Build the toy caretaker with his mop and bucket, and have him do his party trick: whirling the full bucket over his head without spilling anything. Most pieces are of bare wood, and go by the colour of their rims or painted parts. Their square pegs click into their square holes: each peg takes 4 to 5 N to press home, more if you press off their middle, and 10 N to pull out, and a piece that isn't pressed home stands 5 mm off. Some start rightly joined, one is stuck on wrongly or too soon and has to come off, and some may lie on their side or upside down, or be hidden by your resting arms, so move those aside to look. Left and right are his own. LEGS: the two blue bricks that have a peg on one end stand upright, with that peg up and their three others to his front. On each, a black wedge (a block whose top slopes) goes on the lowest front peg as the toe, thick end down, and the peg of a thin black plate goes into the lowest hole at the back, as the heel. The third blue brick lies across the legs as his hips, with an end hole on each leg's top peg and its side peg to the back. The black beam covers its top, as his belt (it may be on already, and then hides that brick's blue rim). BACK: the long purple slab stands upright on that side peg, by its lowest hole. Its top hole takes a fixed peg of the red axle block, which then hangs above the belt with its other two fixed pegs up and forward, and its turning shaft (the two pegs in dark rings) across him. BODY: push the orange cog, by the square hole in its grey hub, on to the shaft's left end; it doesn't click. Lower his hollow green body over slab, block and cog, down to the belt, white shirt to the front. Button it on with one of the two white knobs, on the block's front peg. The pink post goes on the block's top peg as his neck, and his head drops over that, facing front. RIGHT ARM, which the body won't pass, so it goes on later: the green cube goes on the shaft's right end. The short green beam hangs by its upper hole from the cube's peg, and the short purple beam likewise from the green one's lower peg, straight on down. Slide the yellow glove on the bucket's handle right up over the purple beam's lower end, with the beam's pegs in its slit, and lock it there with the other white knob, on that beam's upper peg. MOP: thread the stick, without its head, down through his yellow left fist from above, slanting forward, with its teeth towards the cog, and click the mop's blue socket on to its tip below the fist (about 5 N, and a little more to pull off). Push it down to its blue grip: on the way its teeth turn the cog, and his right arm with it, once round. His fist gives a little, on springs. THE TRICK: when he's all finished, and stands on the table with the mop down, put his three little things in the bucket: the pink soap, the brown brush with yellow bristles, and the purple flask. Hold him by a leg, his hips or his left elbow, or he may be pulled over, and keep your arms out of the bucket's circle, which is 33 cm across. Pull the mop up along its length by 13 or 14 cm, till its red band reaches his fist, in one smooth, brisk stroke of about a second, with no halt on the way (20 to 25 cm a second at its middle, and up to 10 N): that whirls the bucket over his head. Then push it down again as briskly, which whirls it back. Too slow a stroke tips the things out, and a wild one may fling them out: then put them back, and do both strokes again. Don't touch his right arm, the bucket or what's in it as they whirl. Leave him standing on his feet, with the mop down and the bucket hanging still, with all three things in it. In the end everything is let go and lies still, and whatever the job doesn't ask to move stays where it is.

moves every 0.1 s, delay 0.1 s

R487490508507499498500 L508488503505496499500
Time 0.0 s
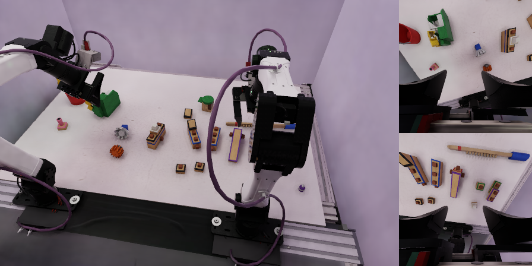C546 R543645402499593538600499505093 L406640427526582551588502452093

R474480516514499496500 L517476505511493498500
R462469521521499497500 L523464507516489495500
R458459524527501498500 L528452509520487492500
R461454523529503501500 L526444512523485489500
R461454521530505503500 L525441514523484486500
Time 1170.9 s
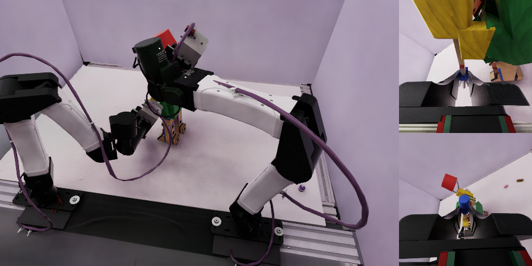C546 R483599413519513597582552477022 L450654424518505598582555482022

L504491499501502496490
L504491499501502496490
L504491500501501496490
L504491500501501497490
L504491500502501497490
L504491499502501497490
L504491499502502497490
L504491499502502497490
L504491499501502497490
L504491499502502497490
R499503500 L504490499501502494490
R497505500500499499490 L505489499501502492490
R495511500498498498490 L509484499502503490490
R492516500497497497490 L512480499503504489490
R491517500497496496490 L512479499503504489490
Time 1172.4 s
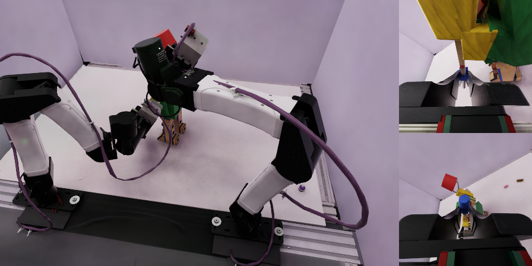C546 R483599413519513597582552477022 L450653424518505598583553482022

R490521500496496495490 L514476499504505488490
R489523500495495495490 L514477499504505488490
R487526500494494494490 L515475498504506488490
R486528500493494493490 L517472498505506487490
R485531499493493493490 L518470498505507486490
R484534499492492492490 L519468498505507485490
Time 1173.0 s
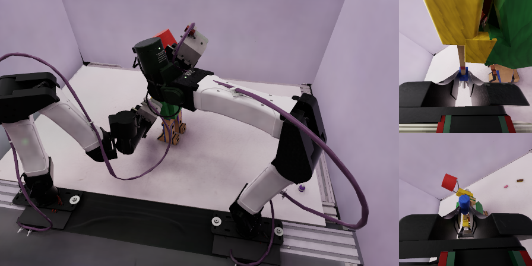C546 R483599413519513597583552477022 L451652424519504598584551482022

R485533499492492492490 L519469498505507485490
R486532499492493492490 L517471499505506486490
R486532498492493492490 L517471499505506486490
R486532498492493492490 L517471499505506486490
R486532498492493492490 L517471499505506486490
R487532499492493492490 L517471499505506486490
R487532499492493492490 L517472499505506486490
R488531499492494492490 L516472499505506487490
R487531499492493492490 L516472499505506487490
R487531499492493492490 L516472499505505487490
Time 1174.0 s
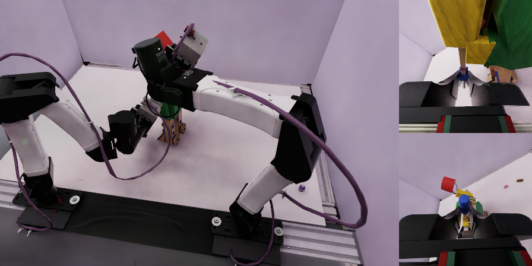C546 R483599413519512597583552477022 L452651424520503598584551481022

R487532499492493492490 L515473499505505487490
R486532499492493492490 L515473499505505487490
R486532499492493492490 L515473499505505487490
R486535499491492492490 L517470499505506486490
R485537499491492491490 L518467499505506484490
R483540498490491490490 L519465498506507483490
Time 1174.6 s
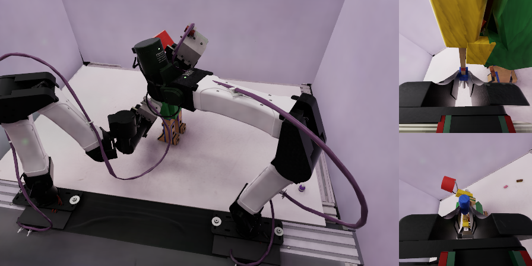C546 R483599413520512597582552477022 L452651424520503598584550481022

R481544498489490489490 L521465498506507483490
R481544498489490489490 L520467498506507484490
R481545499488490489490 L519468498506506484490
R481545498488490489490 L519468498506506484490
R481545498488490489490 L519468498506506484490
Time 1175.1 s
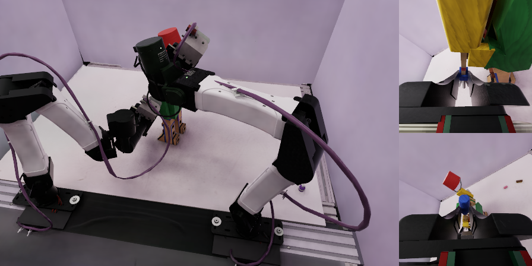C546 R484598413520512597582552477022 L452650424521502598585549480022

R481545498488490489490 L519468498506506484490
R481545498488490489490 L519468498506506484490
R481545498488490489490 L519468498506506484490
R481545498488490489490 L519468498506506484490
R481545498488490489490 L519468498506506484490
R485535499491492492490 L514477499504504488490
R488527500493494494490 L509484500503503492490
R491521500495495495490 L506490500502502494490
R491519501496496496490 L505492500502501495490
R492517501496497496490 L502496501501500497490
R492515501497497497490 L500499501501500498490
R494512501498498498490 L499501501500499500490
R494509501498498498490 L497503501
R495507501499499499490 L495506501499498502490
R495506501 L495507501499498502490
R496504501500499500490 L493509501499498503490
R498502501500500501490 L492510501499497504490
R497502501 L492510501499497504490
R497502501 L492510501499497504490
R497502501 L492510501499497504490
R497502501 L492510501499497504490
R497502501 L492510501499497504490
R497502501 L492510501499498504490
R498502501 L492510501499498504490
R498501501 L493509501499498504490
R498501501 L493509501499498504490
R498501501 L493509501499498503490
R498501501 L493509501499498503490
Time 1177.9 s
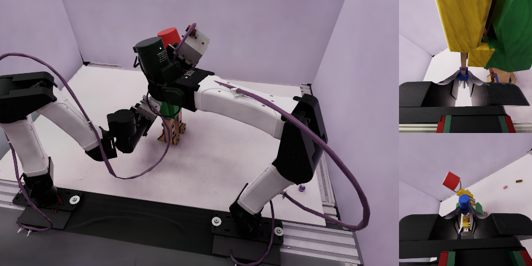C546 R484598413520512597582552477022 L452650424521503598585549481022

R498501501 L493509501499498503490
R498501500 L493508501499498503490
L493508501499498503490
L493508501499498503490
L494507501499499503490
L494507501499499503490
L494507501499499503490
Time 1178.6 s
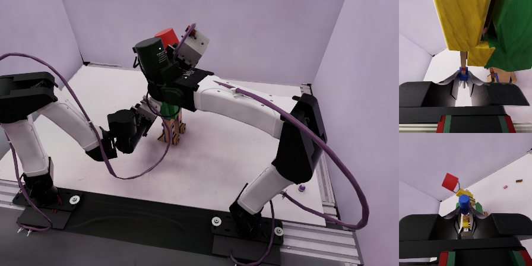C546 R484598413520512597582552476021 L452650424520503598585550481022

L494507501499499503490
L494507501499499503490
L494507500499499503490
L495507500499499503490
L495507499499499503490
L495507499499499503490
L496507499499499503490
L495507500499499503490
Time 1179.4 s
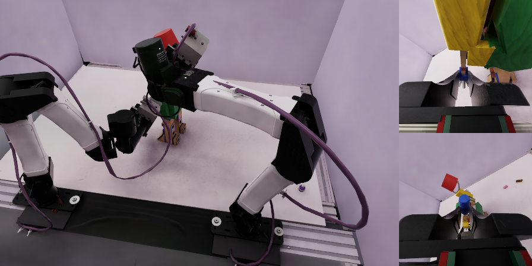C546 R484598413520512597582552476021 L452651424520503598585550481022

R500499500 L495507500499499503490
R501498500 L494508500499499503490
R501498500 L495508499499499503519
R500498500 L495508499499499503519
R500498499 L495508499499499503517
R501497499 L493511500498499505500
R502495498 L493513499498499506500
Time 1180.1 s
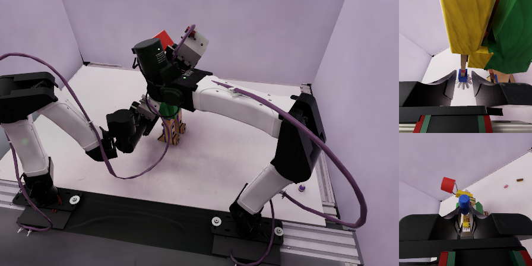C546 R483599414520512597581553476021 L452649424521501598586547481040

R502495499 L493513499498499506500
R502495498 L493513499498499506500
R502495498 L492514499497499507500
R502495498 L492515499497499508500
R502495499 L491516495497498508500
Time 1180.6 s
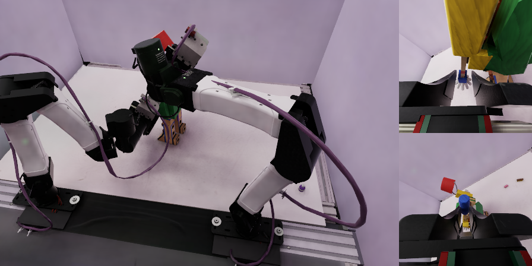C546 R483599414520512597581553476021 L453649424521500598587546481040

R502495499 L490515492497498508500
R502495499 L488515486497498508500
R502495498 L485515481497498508500
R502495498 L486514473497497505505
R502495499 L487510468497497502505
R502495499 L493510469496496497500
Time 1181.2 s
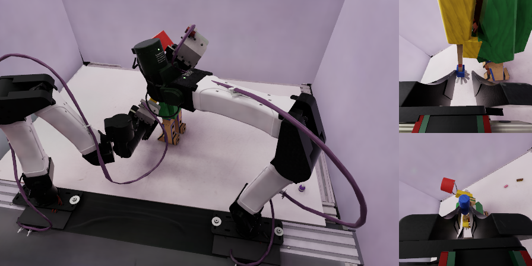C546 R483599414520512597582553476021 L453650417524501597586546478044

R502495499 L497512473494497493500
R502495499 L500514481493496492518
R502495499 L502515486493496490518
R502495499 L507513490493496489513
R502495499 L512512492494497488500
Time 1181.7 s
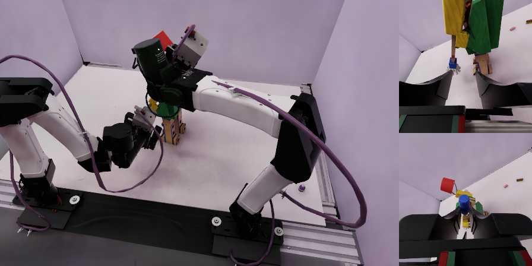C546 R483599414520512597582553476022 L457651410527502596591532474061

R502495499 L516514494494497488500
R502495499 L515516496494498490500
R502495499 L510514497495497493500
R502495499 L509510499496497493500
R502495499 L508509499497498494500
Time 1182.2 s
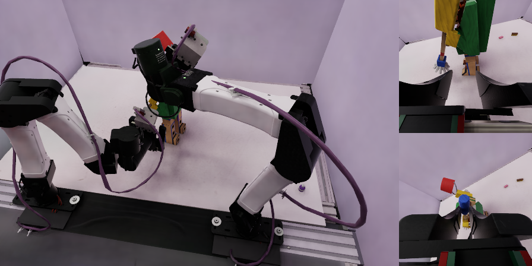C546 R483599414520512597582553476021 L464653408528503596595513472062

R502496499 L507511500497498496500
R502496499 L507510500497498497500
R501497500 L505508500498498498500
R501497500 L505508500498498499500
R501497500 L504510501498499499500
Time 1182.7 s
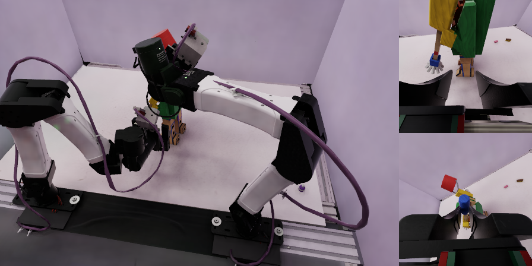C546 R483599413519512597582552477022 L467654408528502596596502472062

R501497500 L505510501497499499500
R501498500 L503509501
R501497500 L501508501
R501498500 L499510501499498504500
R501498500 L498511501499498505500
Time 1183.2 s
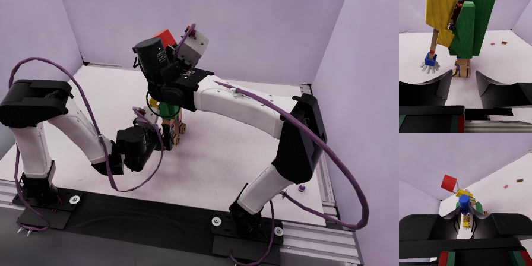C546 R483599413519512597582552477022 L469654408528502596596497472062

R501498500 L497510501499498506500
R501498500 L497509502499498506500
R501498500 L497508502499498505500
R501498500 L497508502499498505500
R501498500 L497508501499498505500
R501498500 L497508501499498506500
R501498500 L497508501499498506500
R501498500 L497508501499498506500
R501498500 L497509501499498506500
R501498500 L496509501499498506500
R501498500 L496509501499498506500
R501498500 L495510501499498506500
